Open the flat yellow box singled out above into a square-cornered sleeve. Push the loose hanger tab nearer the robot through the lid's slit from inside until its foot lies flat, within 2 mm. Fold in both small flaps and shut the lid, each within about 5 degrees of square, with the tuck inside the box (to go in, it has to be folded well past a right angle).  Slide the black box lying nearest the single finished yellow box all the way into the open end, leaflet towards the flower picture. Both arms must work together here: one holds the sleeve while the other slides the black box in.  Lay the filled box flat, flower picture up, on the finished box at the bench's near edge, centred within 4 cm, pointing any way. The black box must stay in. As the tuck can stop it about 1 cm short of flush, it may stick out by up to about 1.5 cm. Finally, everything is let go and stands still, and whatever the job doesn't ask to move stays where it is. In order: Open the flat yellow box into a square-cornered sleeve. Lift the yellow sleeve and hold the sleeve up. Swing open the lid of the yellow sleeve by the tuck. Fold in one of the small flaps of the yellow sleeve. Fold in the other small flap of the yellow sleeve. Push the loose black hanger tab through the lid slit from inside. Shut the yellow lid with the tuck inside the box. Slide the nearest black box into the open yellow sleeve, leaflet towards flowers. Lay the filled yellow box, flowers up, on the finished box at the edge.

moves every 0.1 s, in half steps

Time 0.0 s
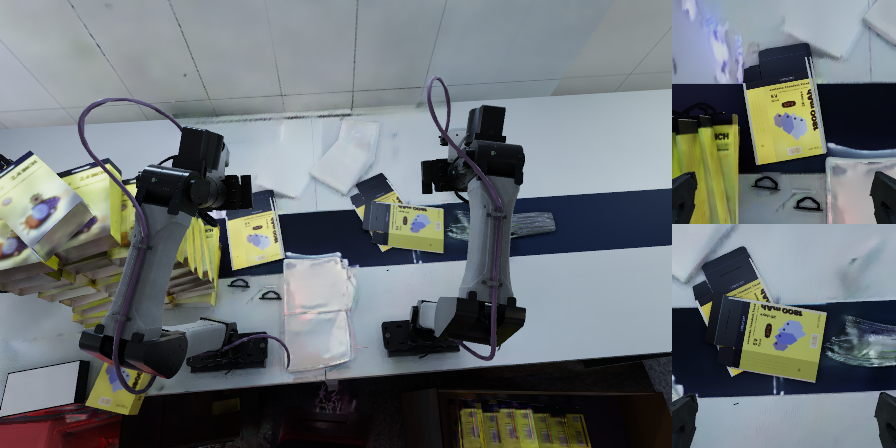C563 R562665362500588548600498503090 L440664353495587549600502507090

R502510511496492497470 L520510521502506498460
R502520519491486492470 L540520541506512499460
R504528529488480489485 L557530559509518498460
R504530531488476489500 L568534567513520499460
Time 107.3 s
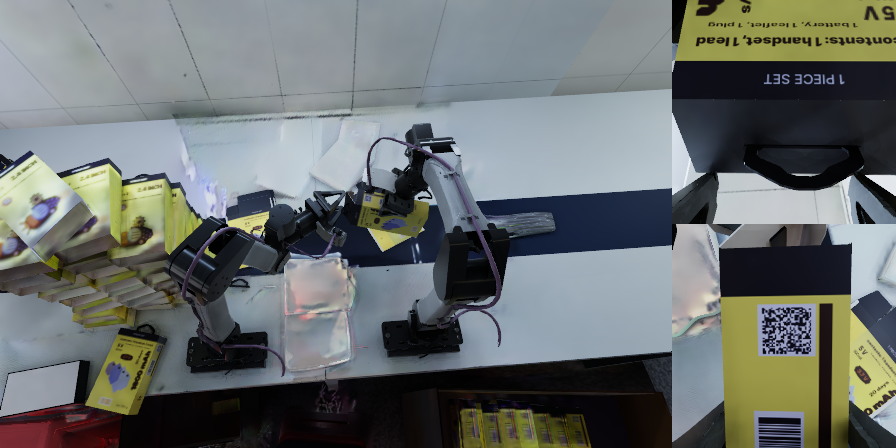C563 R529694362457590506519502598044 L505698371581505558495600498067

L514520474499514506500
L514518474499514506500
L514516474499514506500
L511516478499512506500
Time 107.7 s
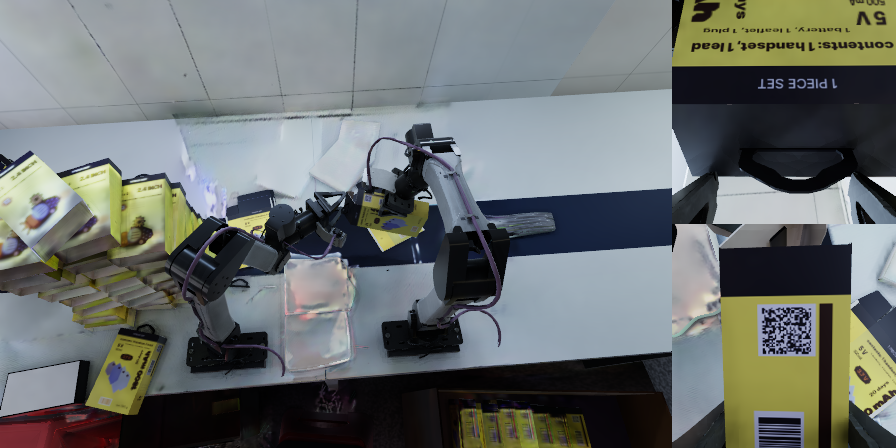C563 R529694362457590506519502598044 L506698370582506557494600499067

L508516479499510504500
L505512485497508504500
L502512488
L500508492
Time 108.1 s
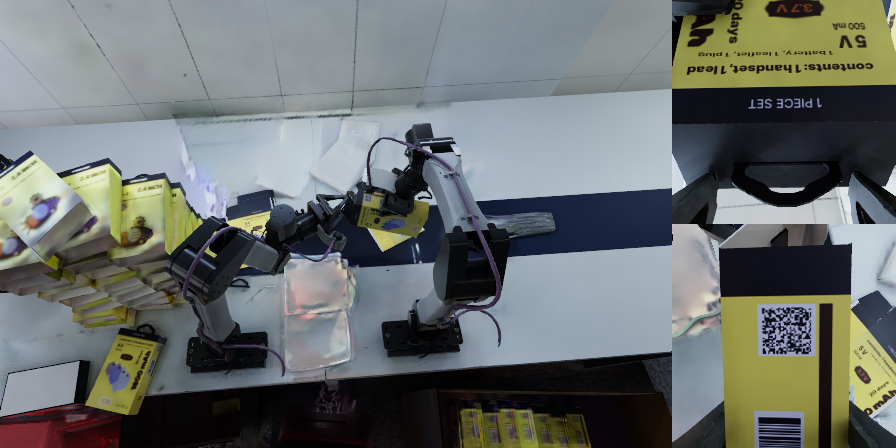C563 R529694362457590506519502598044 L507699368584507553492600498067

L499504496
hold
hold
L498498502
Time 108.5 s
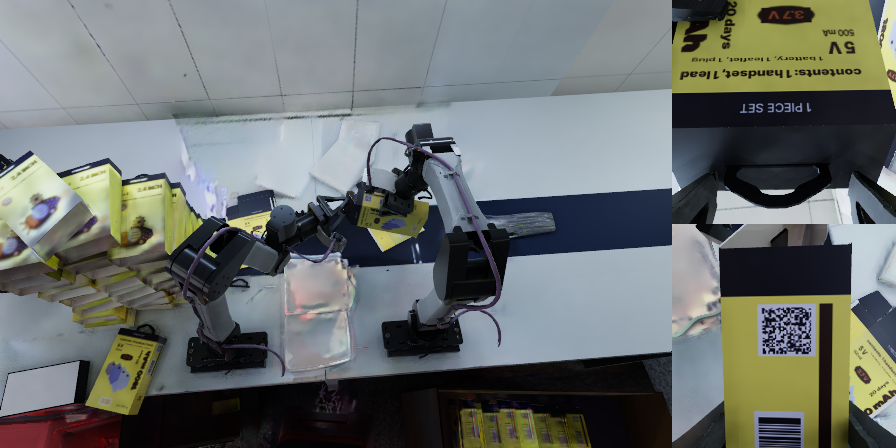C563 R529694362457590506519502598044 L507700367584509553491600497067

L498496502
L498496502
L498496502
L498496502
L498496502
L500494502
L500494502
L501494504
L505492507501498496500
L506492509
L508492512
L511492515
L513492517
L515494517
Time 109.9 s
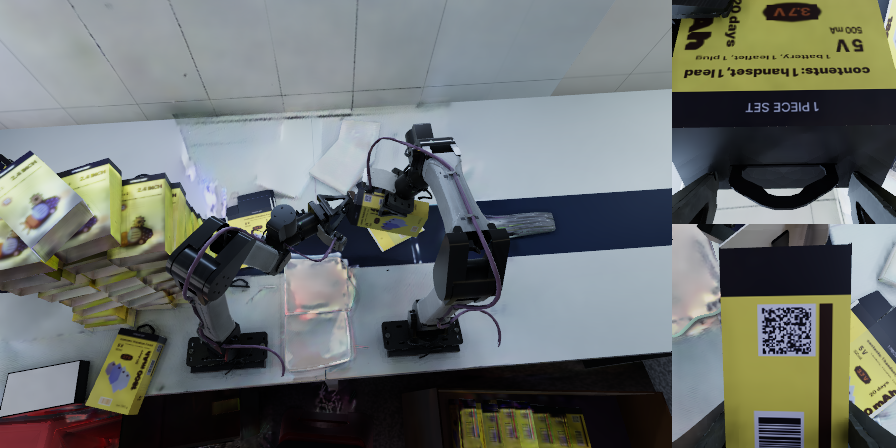C563 R529694362457590506519502598044 L507700368584508553492600498067

L515500515
L514502513
L512502513
L510502510
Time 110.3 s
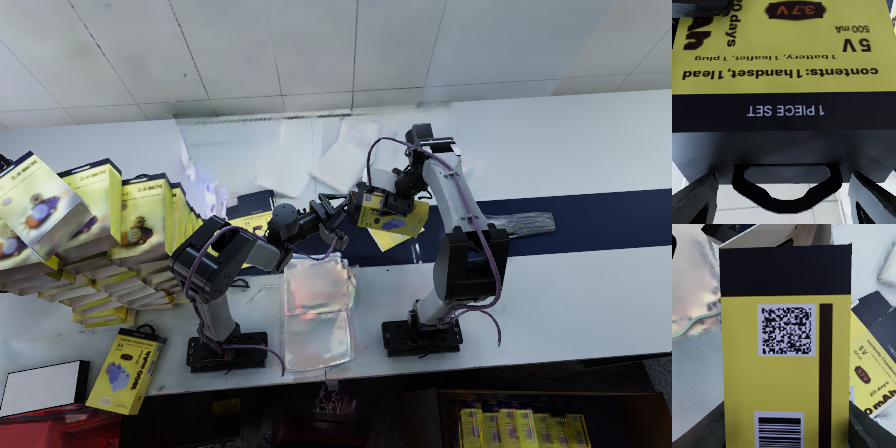C563 R529694362457590506519502598044 L508699369584507553492600498067

L508502510
L508504510
L508504510
L507502508
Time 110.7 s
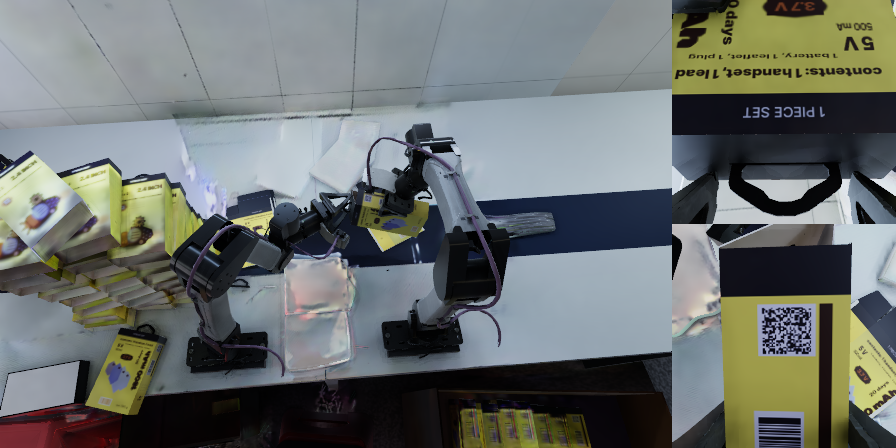C563 R529694362457590506519502598044 L509700370584507554493600498067

L503500505
hold
hold
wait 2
L504502499
